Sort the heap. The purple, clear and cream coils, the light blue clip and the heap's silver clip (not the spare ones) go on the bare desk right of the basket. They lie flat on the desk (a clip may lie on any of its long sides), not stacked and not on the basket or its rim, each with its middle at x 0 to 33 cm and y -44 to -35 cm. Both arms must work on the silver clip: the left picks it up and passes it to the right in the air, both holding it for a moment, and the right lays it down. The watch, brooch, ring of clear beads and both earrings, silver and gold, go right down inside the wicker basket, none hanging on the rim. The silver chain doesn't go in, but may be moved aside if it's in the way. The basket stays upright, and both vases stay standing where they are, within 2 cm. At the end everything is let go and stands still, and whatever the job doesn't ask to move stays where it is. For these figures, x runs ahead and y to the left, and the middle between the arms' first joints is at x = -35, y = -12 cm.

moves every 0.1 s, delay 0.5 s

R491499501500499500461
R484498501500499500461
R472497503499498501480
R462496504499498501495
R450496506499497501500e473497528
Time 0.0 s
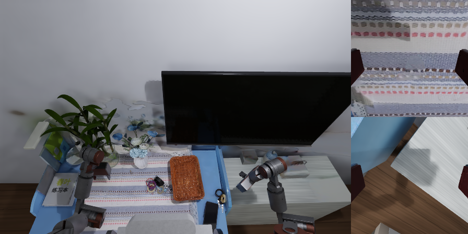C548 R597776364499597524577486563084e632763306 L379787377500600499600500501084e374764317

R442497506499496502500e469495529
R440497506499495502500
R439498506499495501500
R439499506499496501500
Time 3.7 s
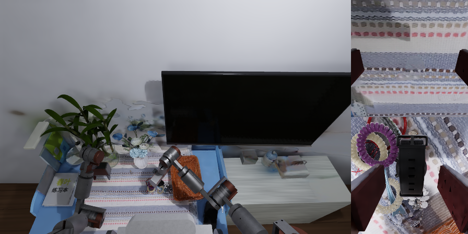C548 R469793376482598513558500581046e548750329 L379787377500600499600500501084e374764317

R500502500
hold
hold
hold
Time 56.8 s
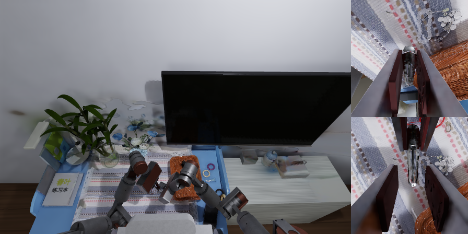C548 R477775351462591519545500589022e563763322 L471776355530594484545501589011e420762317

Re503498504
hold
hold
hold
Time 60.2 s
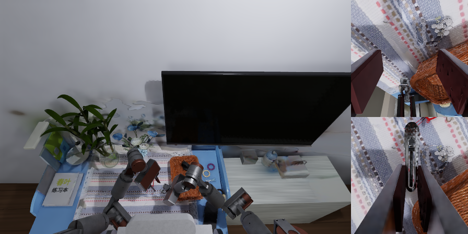C548 R485775349461590519542499591009e571764323 L468776360528595485551498586048e414760323

R562500519499492499500 L508525511512523505500
R562503519500492498500 L505522506510518504500
R563506519500492498500 L502517503507513503500
R555521517499492499500 L500513501505510502500e503511489
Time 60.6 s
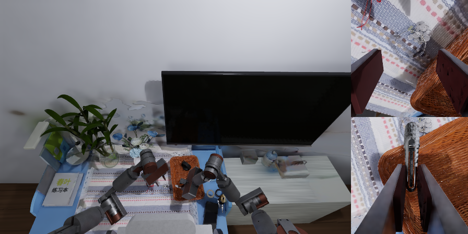C548 R509772356461591513529499596009e590763327 L474783369516599496580489559048e406753332

R546534514499493499500 L499510500504507502500e506514486
R530539508499494499500 L500506498502503501500
R516540504499495499500
R507534501500496499500
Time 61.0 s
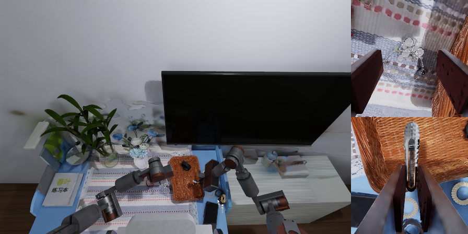C548 R536773364462592507515499599009e612760325 L478792373510599508595488529048e404751335

R503528499500496500500 Le508506492
R501522499499497500500 Le509507491
R500518500499498500500
R500514500
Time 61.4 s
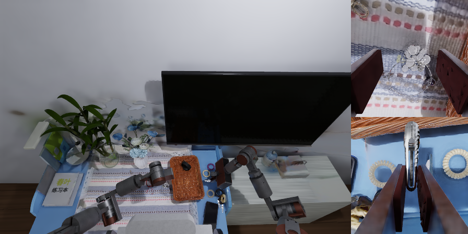C548 R553788371462592502503499600009e626760318 L477796373508599512597490520048e404754332

R500512499
R500509500
R500507500 Le507505493
R500506500 Le507505493
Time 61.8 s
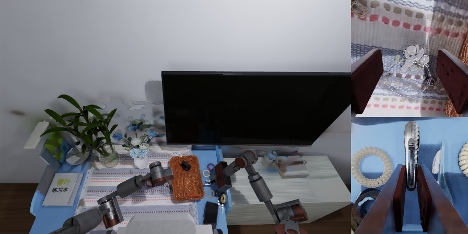C548 R554798371462593500498500600009e628762314 L477796373508599513597489520048e406755330

R500505500
R500502500
hold
hold
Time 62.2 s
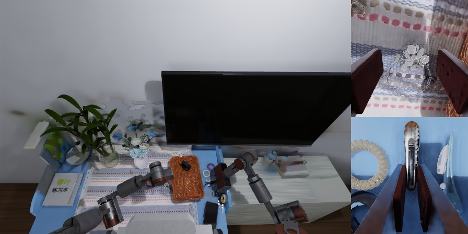C548 R554802371462593499498500600009e628763312 L477796373508599513598489520048e406756330

hold
hold
hold
R500500500500500500514 L501506503
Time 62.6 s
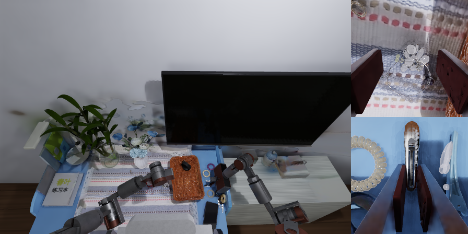C548 R554804371462593499498500600009e628764311 L477796373508599513597489520048e407757329

R500500500500500500509 L501512506
L501512505
L501511504
R500491500 L500510502
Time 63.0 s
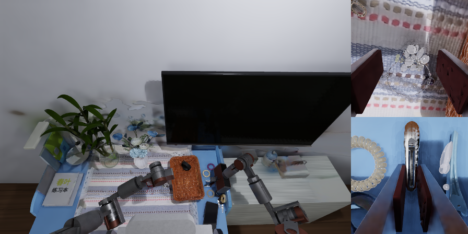C548 R554804371462593499498500600009e628764311 L477796373508599513597489520048e407757328

R500482500 L500509501
R501468500 L500507501e505504494
R503457500 L500506500e506504494
R505459501 L500506499
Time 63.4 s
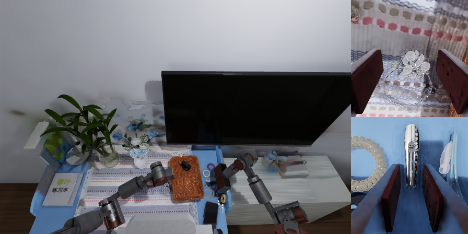C548 R554804371462593499498500600018e628764311 L478800375508599513598490519048e407757328

R506464501 L500504500
R510482501 L500502500
R514499501
R509503500
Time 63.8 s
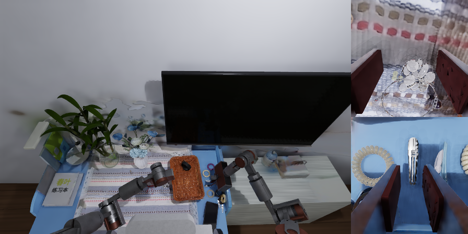C548 R554794370462593499498500600018e628761315 L477804376508599513598490520048e407759326

R502501500
hold
hold
L500500500499500501495
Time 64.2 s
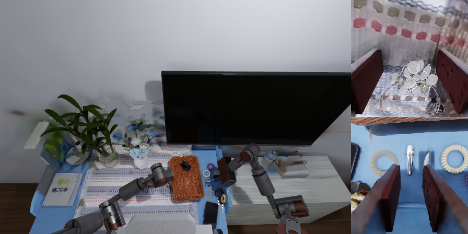C548 R557782371462592500498499600018e629757320 L478805376508599512598490520048e407759325

L500500500499500501495
L500500500500500500491
L500500500500500500491
L500500500500500500491
L500500500500500500491
